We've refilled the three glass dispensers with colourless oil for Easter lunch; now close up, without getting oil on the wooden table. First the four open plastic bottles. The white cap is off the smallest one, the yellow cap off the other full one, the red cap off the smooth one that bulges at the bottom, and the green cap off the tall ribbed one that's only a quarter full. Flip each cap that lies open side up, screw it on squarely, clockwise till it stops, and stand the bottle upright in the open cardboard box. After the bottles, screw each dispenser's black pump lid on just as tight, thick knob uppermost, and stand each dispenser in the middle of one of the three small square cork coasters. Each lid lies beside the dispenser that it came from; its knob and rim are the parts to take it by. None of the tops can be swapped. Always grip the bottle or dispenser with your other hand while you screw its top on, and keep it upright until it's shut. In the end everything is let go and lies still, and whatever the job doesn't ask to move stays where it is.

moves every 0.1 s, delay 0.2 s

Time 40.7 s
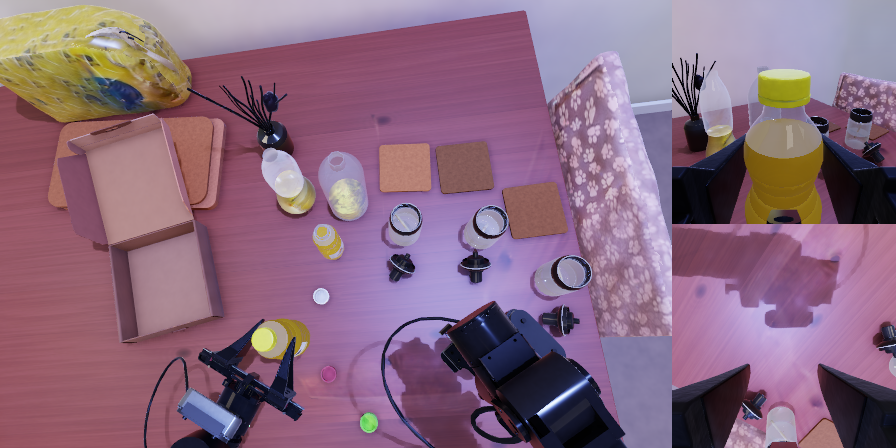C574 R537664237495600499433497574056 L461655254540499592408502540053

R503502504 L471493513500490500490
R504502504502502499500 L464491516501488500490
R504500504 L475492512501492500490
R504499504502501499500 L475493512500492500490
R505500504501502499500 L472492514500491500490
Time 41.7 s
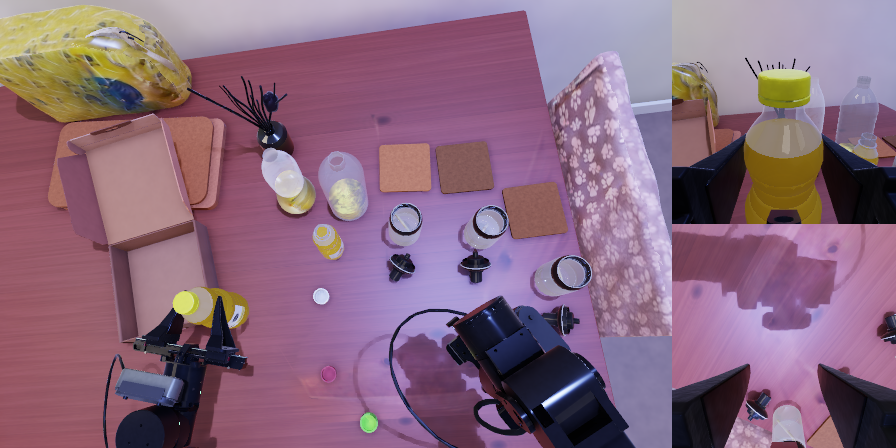C574 R538666239495600500438497578056 L435652264513500599401502513053

R503499503 L474492512502492500490
R503498503502502499500 L475493512502493500490
R504497503 L470492514501492500490
R505497504501502499500 L464491516501489500490
R504497504 L474492511502492501490
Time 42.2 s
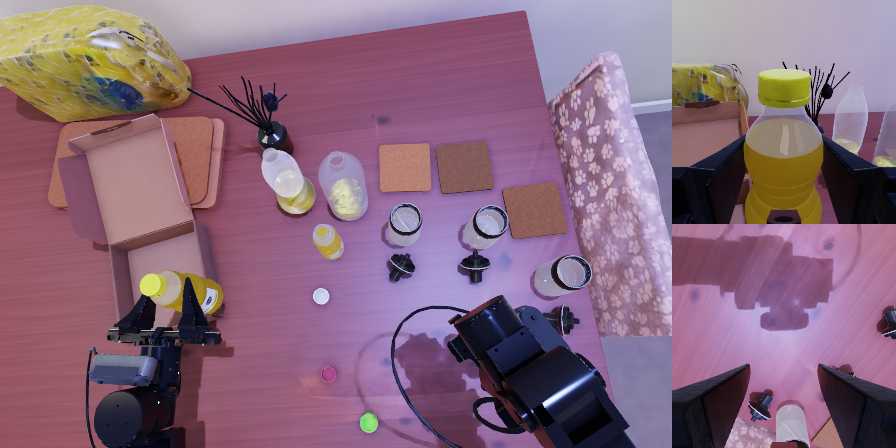C574 R538666239494600500441497581056 L420650271498500600400502498053

R504496503501502499500 L474494512502493501490
R503496502501502499500 L469494514501492500490
R504496502501502499500 L464493516501490500490
R504498502 L474493511502492501490
R504497503501502498500 L474496511502492501490
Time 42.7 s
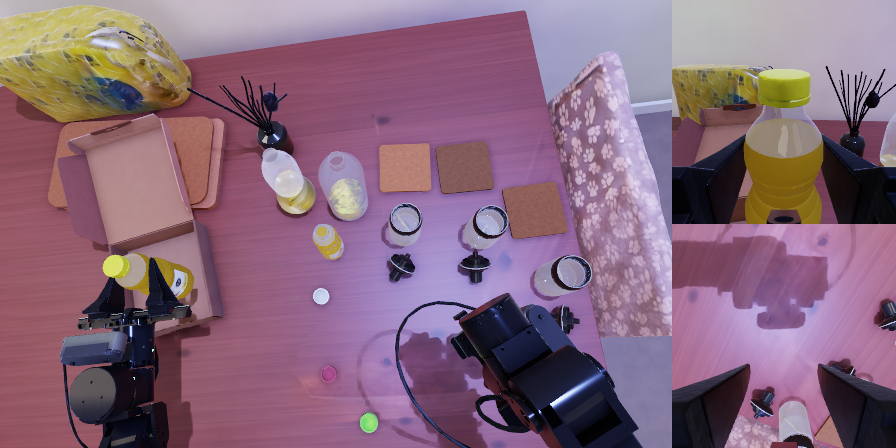C574 R538664240494600501444495583056 L407649276485500599401502485053

R504496503 L469497514501492501490
R504496503501502498500 L463496516501490500490
R505498503 L473496511501493500490
R505497503501501498500 L473499511502493501490
R505496503501501498500 L469502513502492501490
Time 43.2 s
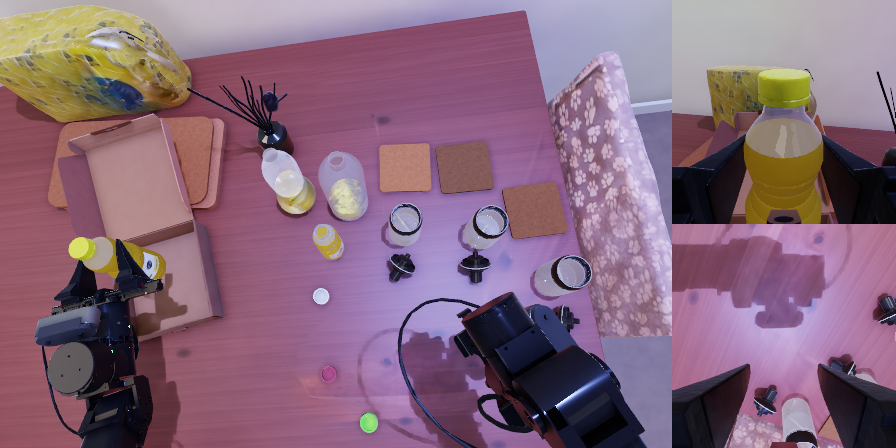C574 R539663240493600502447495585056 L393649282472500596404502472053

R505496504501502498500 L464503514501491500490
R506496504 L470513511501492500490
R506496504501502498500 L477523509502493501490
R506497503 L487522506501496500490
R505497503 L494522502
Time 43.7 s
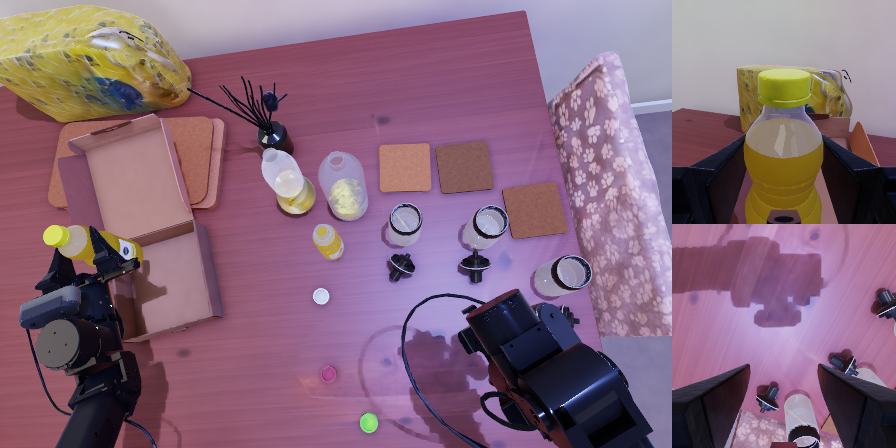C574 R539661241493600502451495587056 L378655288460499592408502460053

R505497503 L497520500
R504498503501500498500 L498524500
R504499502 L499521500
R504499502 L499514500
R504499503500500498500 L499510500
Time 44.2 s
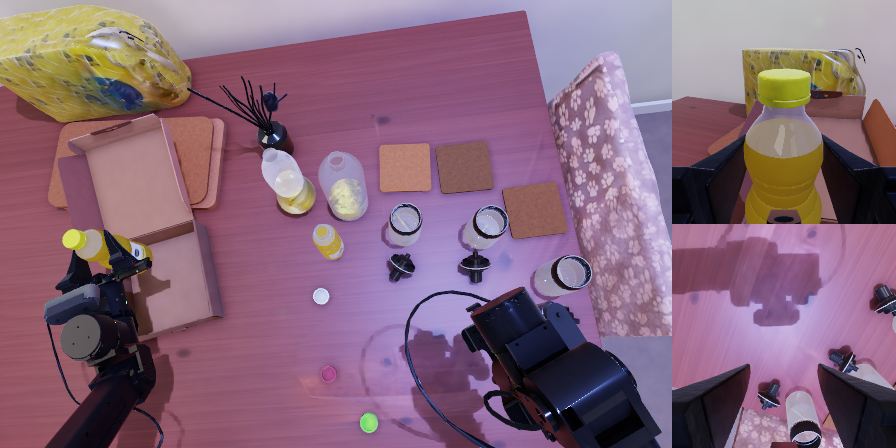C574 R540660242493600502452495588056 L377667288459500591409502459053

R504499503 L499510499
R503499502 L500510499
R502499500 L499509499
R501499500 L499508500
L499506500
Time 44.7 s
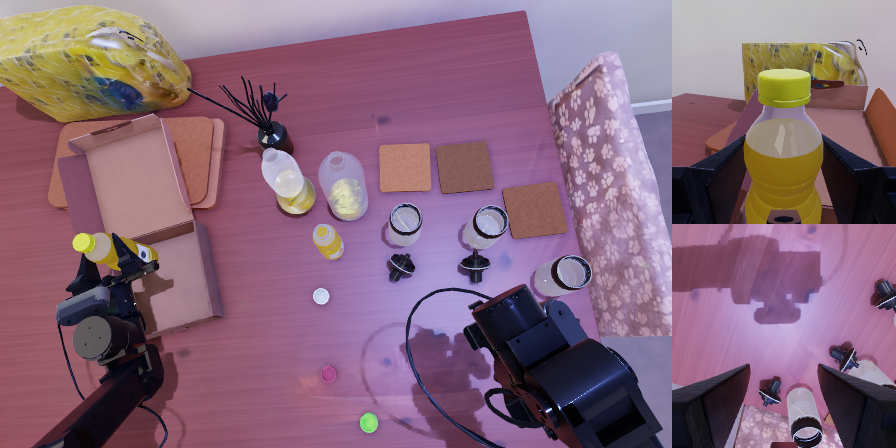C574 R541659242495600502453495588056 L377671288459499591409502459053

R501499501501500500500 L499506499
L500506499
L499506499
L499504500
hold
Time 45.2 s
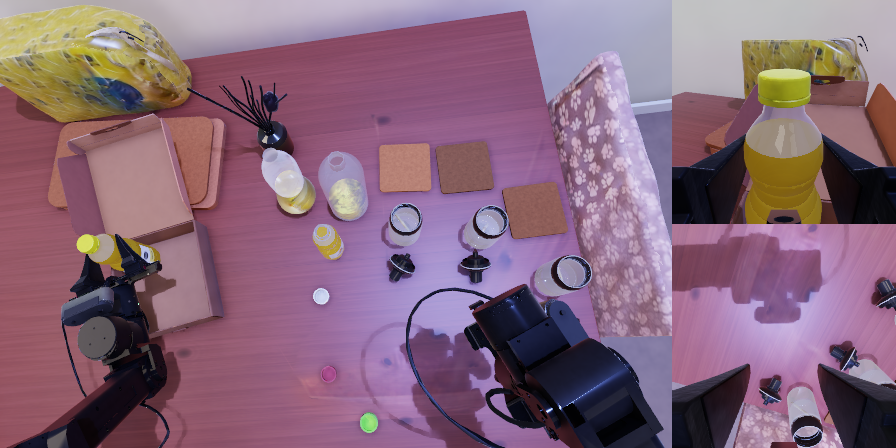C574 R541659242495600502452496588056 L377673288459498591409502459053

hold
hold
hold
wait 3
L500500500500500500520
L500500500500500500519
